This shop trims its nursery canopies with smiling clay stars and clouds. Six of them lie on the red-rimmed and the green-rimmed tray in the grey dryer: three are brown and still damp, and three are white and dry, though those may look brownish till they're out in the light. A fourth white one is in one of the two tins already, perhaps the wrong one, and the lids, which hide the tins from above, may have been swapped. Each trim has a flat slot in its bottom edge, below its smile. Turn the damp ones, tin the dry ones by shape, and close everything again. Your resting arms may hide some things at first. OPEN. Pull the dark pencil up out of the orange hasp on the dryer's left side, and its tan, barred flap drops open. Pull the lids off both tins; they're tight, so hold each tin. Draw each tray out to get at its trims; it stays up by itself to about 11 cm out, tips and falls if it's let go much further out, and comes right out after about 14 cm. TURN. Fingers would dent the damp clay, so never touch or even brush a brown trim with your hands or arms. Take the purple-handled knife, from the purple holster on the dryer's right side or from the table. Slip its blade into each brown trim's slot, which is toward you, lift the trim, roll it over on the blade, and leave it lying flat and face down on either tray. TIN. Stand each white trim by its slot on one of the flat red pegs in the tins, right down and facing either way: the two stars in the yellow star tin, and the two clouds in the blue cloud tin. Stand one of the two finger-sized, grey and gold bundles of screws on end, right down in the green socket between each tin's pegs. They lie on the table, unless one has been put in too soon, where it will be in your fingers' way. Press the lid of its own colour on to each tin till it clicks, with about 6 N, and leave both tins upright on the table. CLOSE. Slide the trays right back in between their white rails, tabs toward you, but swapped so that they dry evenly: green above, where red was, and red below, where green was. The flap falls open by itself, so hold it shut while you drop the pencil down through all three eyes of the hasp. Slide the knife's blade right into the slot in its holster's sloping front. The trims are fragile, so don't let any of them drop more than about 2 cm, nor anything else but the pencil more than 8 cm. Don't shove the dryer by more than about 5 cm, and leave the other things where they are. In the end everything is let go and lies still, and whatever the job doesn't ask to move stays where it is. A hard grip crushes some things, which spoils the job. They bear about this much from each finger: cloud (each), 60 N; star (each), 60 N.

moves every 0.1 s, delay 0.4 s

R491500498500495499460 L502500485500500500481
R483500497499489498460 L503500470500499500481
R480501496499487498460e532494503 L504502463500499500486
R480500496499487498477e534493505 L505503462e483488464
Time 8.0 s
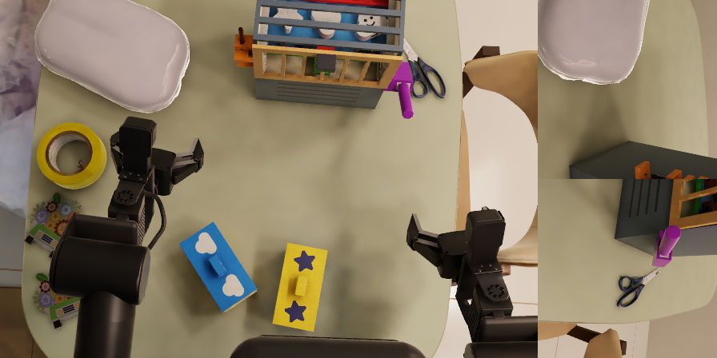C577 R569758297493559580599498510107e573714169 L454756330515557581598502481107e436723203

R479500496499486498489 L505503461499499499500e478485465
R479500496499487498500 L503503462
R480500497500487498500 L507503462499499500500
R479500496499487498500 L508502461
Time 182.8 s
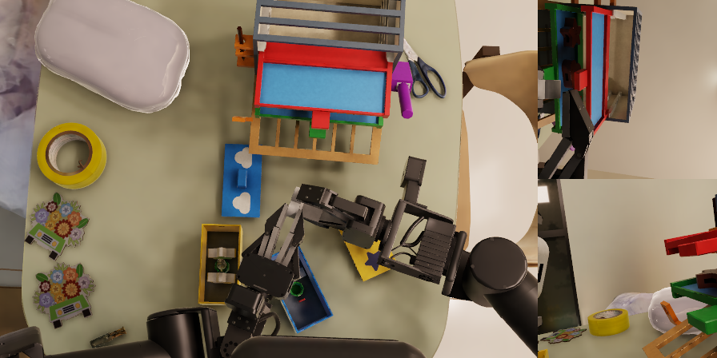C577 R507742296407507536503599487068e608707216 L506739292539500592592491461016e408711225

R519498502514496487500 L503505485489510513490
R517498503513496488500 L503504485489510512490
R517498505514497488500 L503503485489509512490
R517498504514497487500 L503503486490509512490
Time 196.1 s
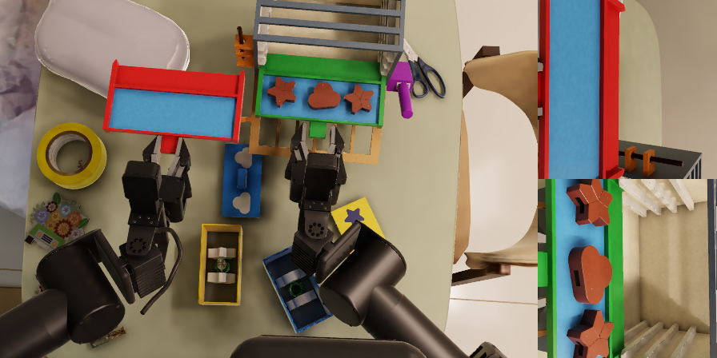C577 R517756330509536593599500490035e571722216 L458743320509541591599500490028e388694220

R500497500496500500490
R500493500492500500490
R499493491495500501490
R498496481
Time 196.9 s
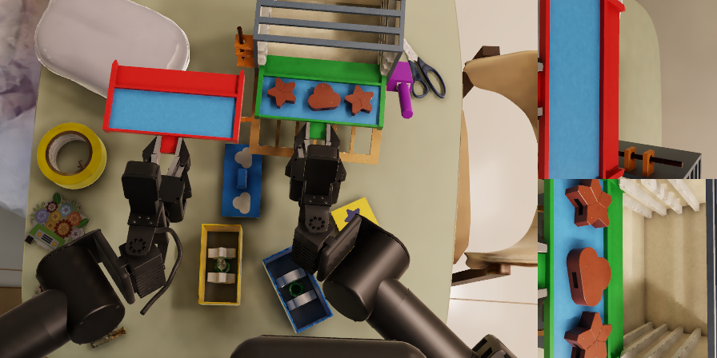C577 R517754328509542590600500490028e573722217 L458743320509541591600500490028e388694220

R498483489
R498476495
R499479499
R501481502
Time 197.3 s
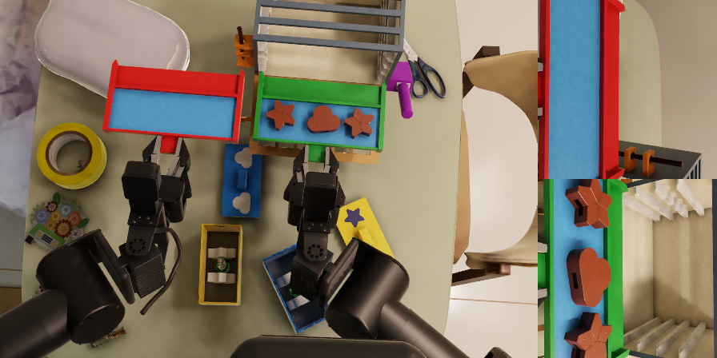C577 R516754318509542590600500490028e577722213 L458743320509541591600500490028e388694220

R502482502e506498508
R501480503e505498509
R499484502
R499489501
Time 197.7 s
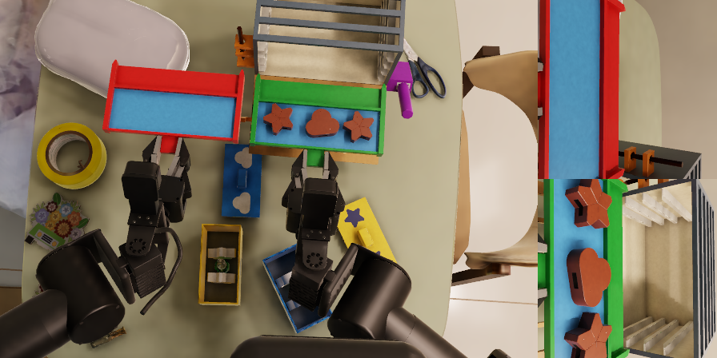C577 R515748315508543590600500491028e578722212 L458743320509541591600500490028e388694220

R500491504
R501492506
R501491508
R501491508
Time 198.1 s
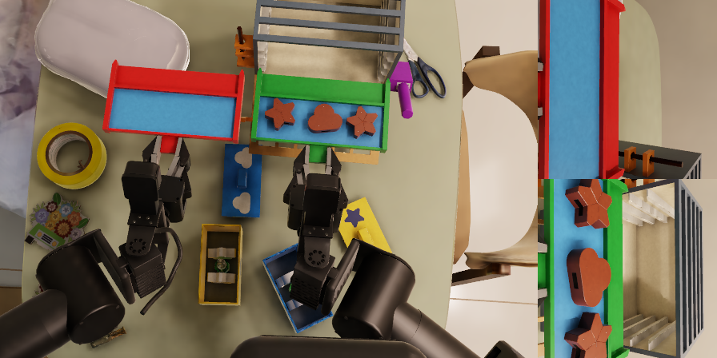C577 R516743316509542590600500490028e580721214 L458743320509541591600500490028e388694220

R501492507
R500493505e503498508
R499495503e503498506
R500497502
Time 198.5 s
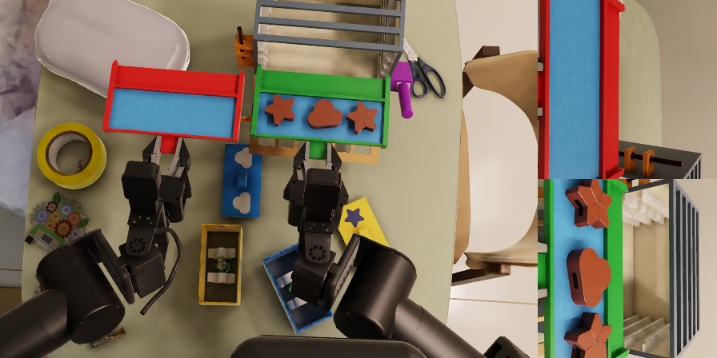C577 R516741317509543590600499491028e580721216 L458743320509541591600500490028e388694220

hold
hold
hold
hold
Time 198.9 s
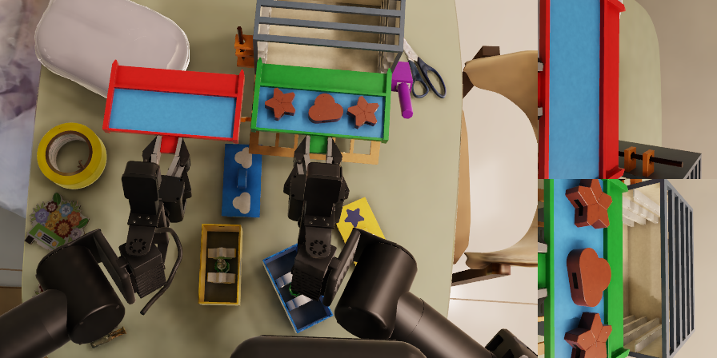C577 R516739319509542590600500490028e580720218 L458743320509541591600500490028e388694220

hold
R500498506498500500490
R500498511496500500490
R502497515
R503497516
R502499515
R502499515
R502499516
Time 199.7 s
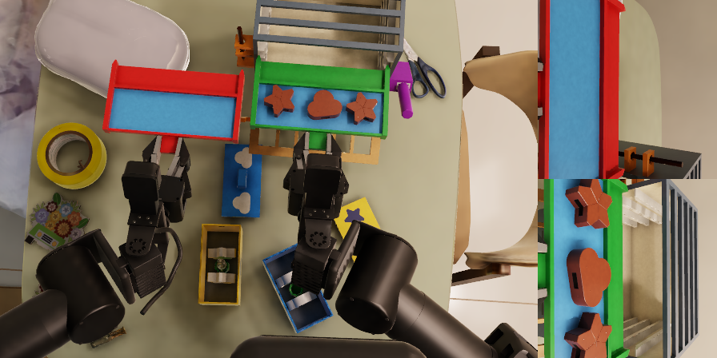C577 R516739321508545589600500491028e579720220 L458743320509541591600500490028e388694220

R502499517e501495516
R502499518e501495517
R502499519
R502499519
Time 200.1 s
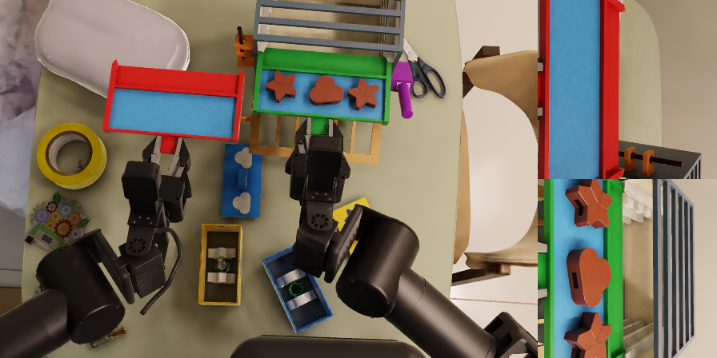C577 R516739327508545589600500491028e578719224 L458743320509541591600500490028e388694220

R502499519
R502499522
R503499524
R503499526e498492519
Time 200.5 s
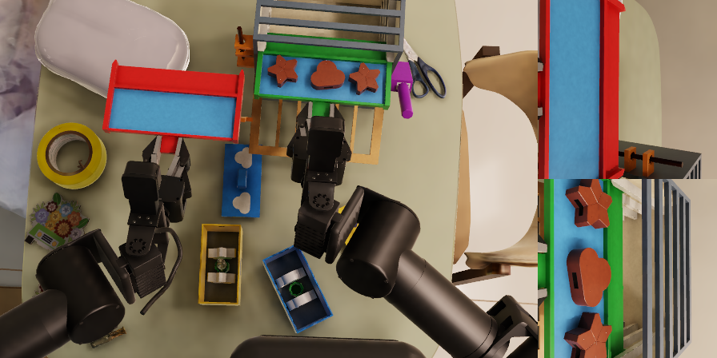C577 R517739333508545589600500491028e578718229 L458743320509541591600500490028e388694220

R503499526501500500490e498491520
R502498527
R502498526
R502498524
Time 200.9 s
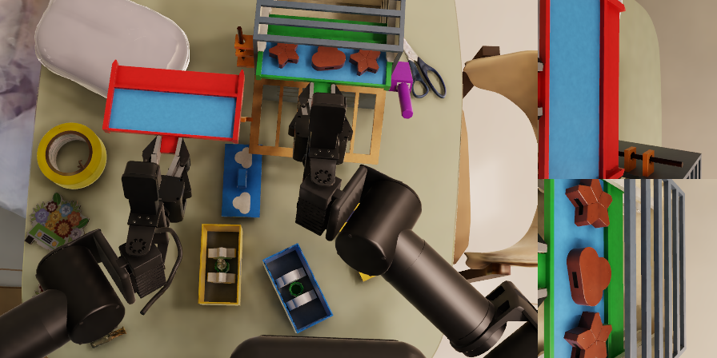C577 R518740342508545589600500491028e576716234 L458743320509541591600500490028e388694220

R502498521
R502498517
R501498513e501491513
R501498508501501500523e503493510
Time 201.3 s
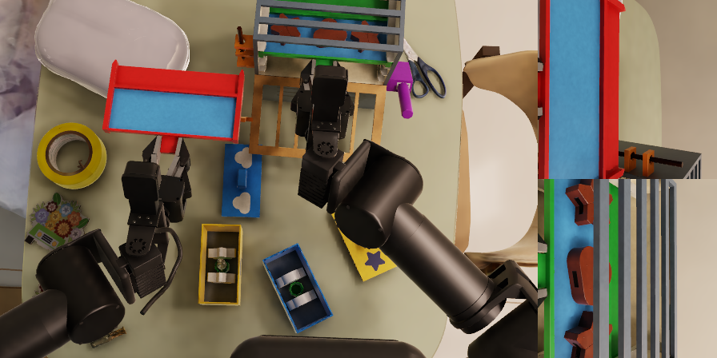C577 R519740352508545589600499491028e575713241 L458743320509541591600500490028e388694220

R501498503501500499523
R500499500500500500520
R500502499499500500506
hold
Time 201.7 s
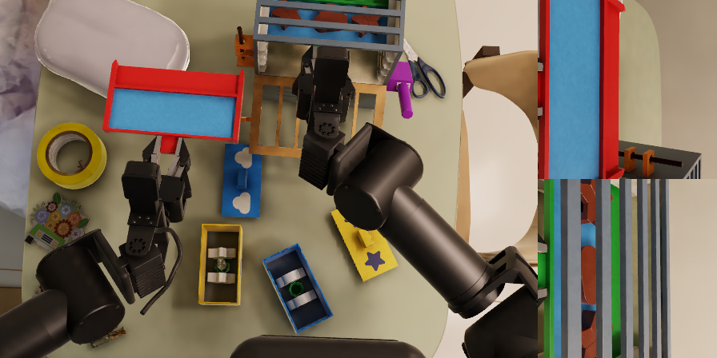C577 R519740358508544589600500491029e573711245 L458743320509541591600500490028e388694220

hold
hold
hold
R499494486
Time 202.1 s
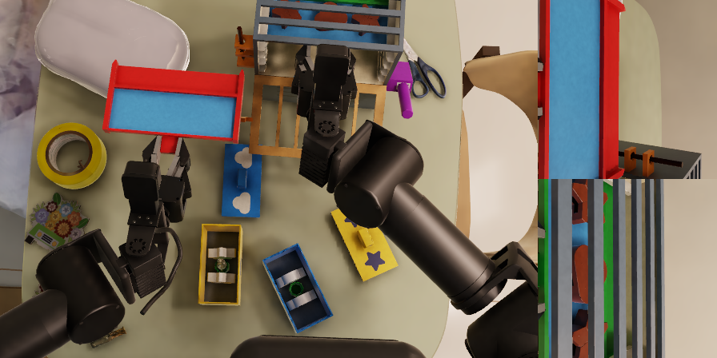C577 R520739358509544590600500491049e574710246 L458743320509541591600500490028e388694220

R498487473
R498489475
R507497476499493500500
R516502472498488499500
R517503480499492498500
R516503480499491499500
R518504475498486500500
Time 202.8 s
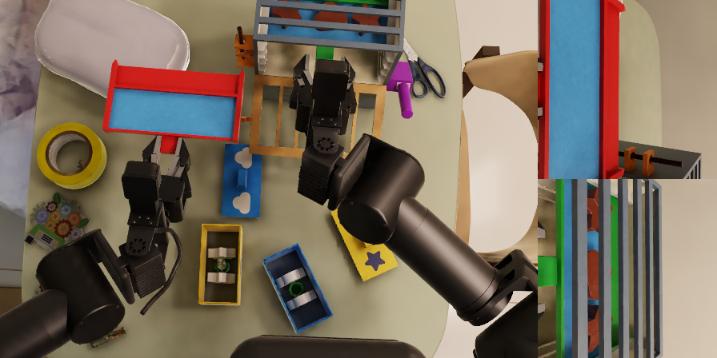C577 R519735350507544589600500493049e579711242 L458743320509541591600500490028e388694220

R520505481498490498500
R520504481499490498500 L513502499
R519503475498486499500 L526504498
R520505480498490498500 L524504498
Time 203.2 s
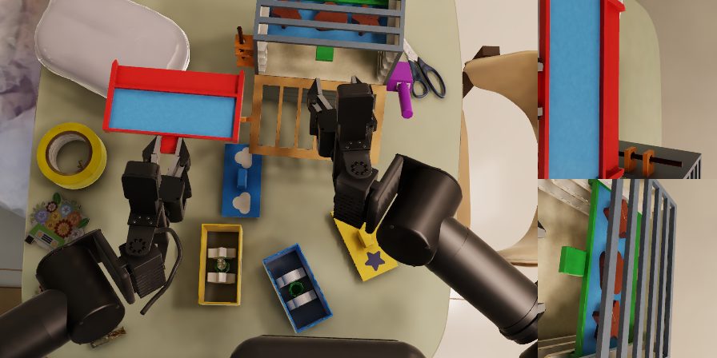C577 R524736341492546588600499509049e592709236 L458743320509541591600500490028e388694220

R519503481499490499500 L524503499
R519504475498486499500 L527504499
R521505481498491498500 L525503498
R519503481499490498500 L524503499
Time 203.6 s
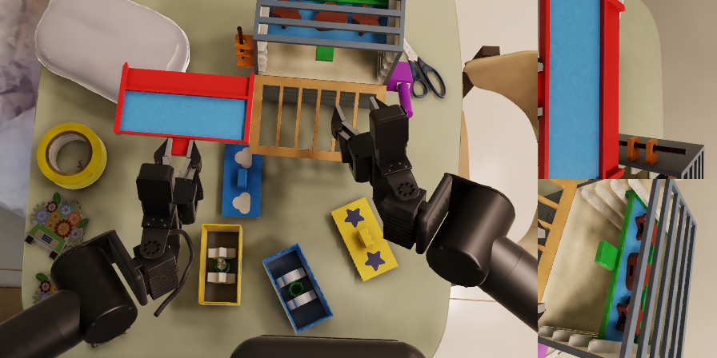C577 R531738332479549585597498526049e608703229 L463744319509541591600500490028e391698220

R519503474498486499500 L528504499
R520505480498490498500 L525503499
R519505480498490498500 L525503499
R519504475498486499500 L527504499
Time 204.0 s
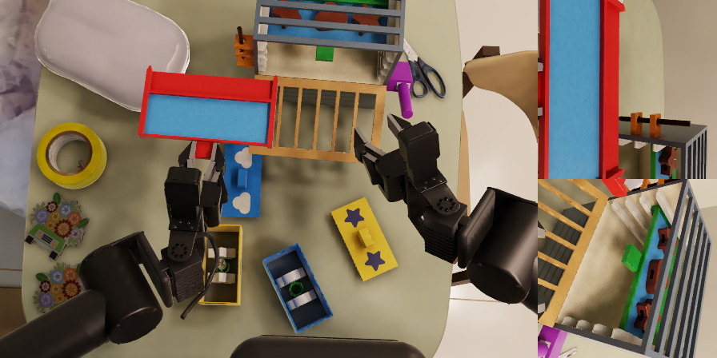C577 R537739324466551579591498541049e618694223 L472745319509541591600500490028e397704222

R519505481499490498500 L525504498
R519505480498490498500 L525503499e522514499
R520506473497486499500 L528504499e527515499
R520506481498491498500 L524504497
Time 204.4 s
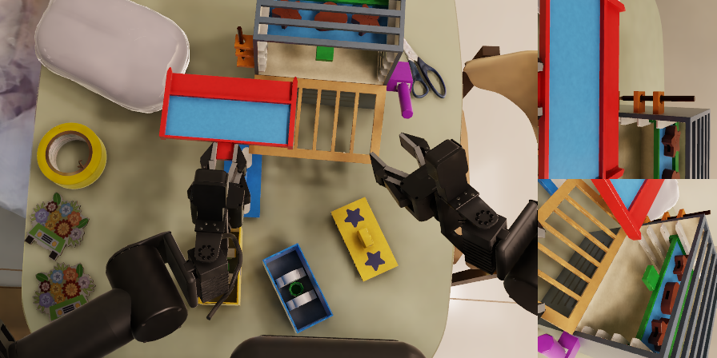C577 R544740315452553570582499557049e627684218 L481747318508541591600500491028e404709223

R520508480498491498500 L524505497
R520506473498486499500 L528504499
R521507480498490498500 L525502498
R511505492499497498500 L526502498
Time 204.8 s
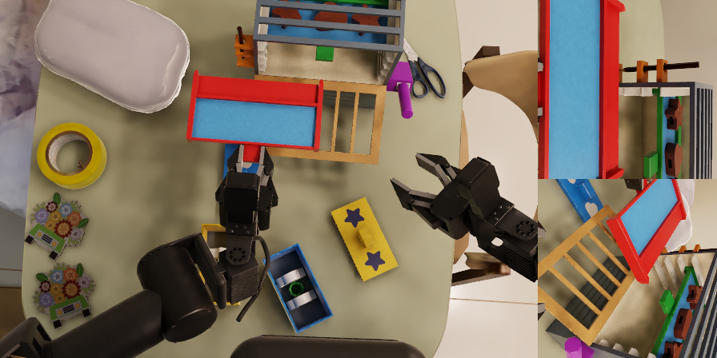C577 R551741307442555560571499570049e632674213 L491748317509541591600500490028e413715223

R502502498 L528504499
R501502499 L525503498
R500502498 L520502499
R500501498 L518502500
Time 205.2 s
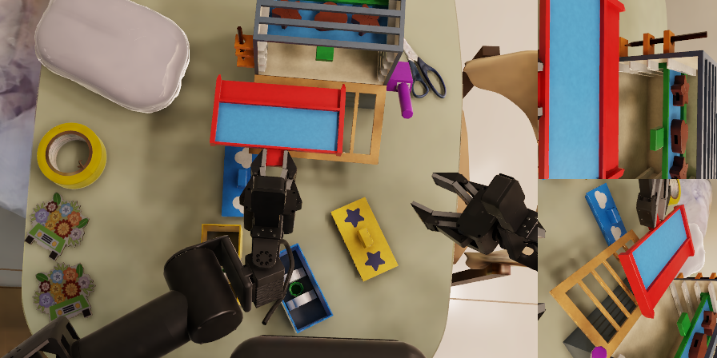C577 R557742299435557550561499579049e635667210 L500750316509541591600500491028e421718224

L520502499
L516501499
L511501500
L508500503
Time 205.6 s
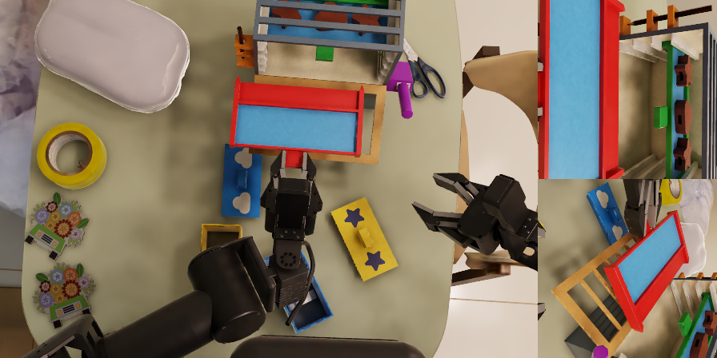C577 R557742299435557550561499579049e635666210 L508752316509541591600500491028e428720225

L506499506
L507499507
L507500507
L507499507
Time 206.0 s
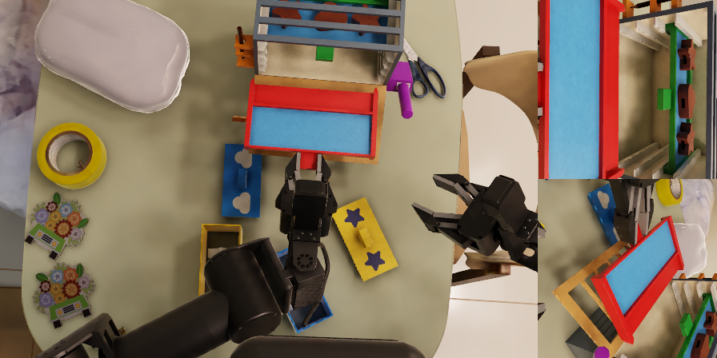C577 R557743299435557550561499579049e635666210 L513753315509542591600500491028e432721226

L506499506
L504499504
L502499501e499498506
L502498501e499498506
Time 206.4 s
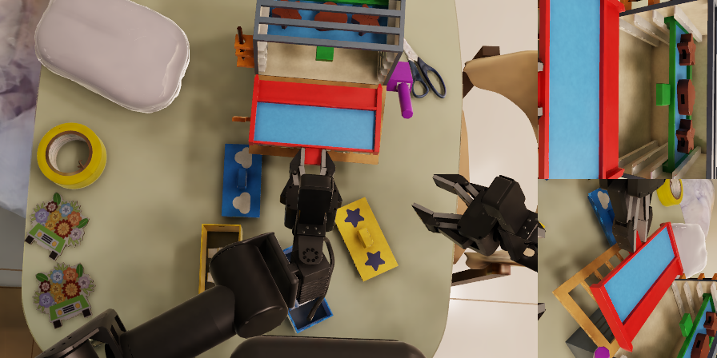C577 R557743299435557550561499579049e635666210 L515753318509542591600500491028e434721228

L501499501
hold
hold
hold
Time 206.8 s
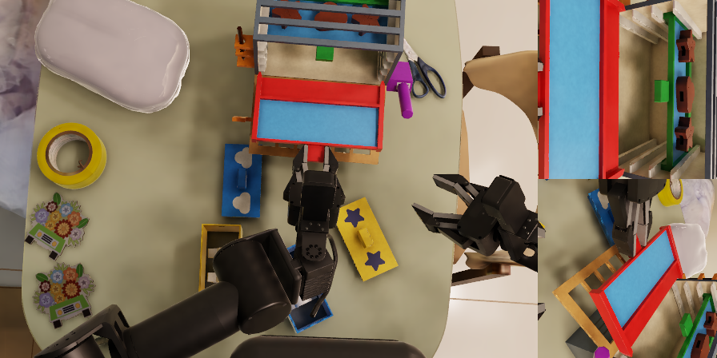C577 R557743299435557550561499579049e635666210 L516753319509541591600500490028e435721229

hold
hold
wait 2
L500500506499500501490
L500501512497500501490
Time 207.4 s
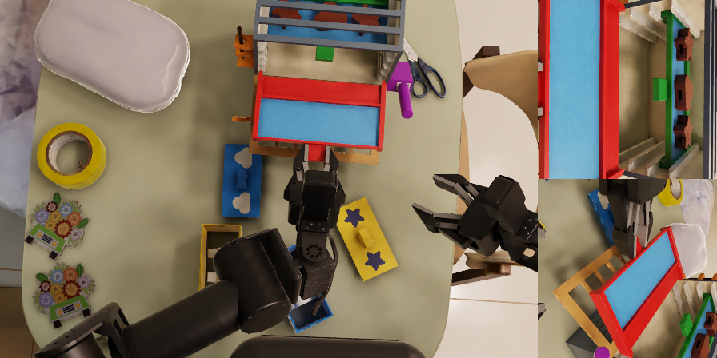C577 R557743299435557550561499579049e635666210 L517753319509541591600500490028e435721230

L501498516
L502497517
L502498516
L501499516
L502499518e503495516
L502499520e503494518
